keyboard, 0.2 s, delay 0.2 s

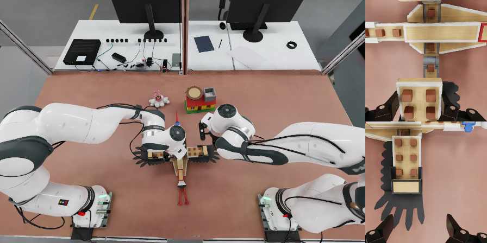R 168 878 309, -1 100 0, -9 0 100, 83. L -114 920 252, -25 97 4, 6 6 -100, 64. Camera 1046, -1 90 44, 100 1 0

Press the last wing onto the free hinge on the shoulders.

L> f1 x40
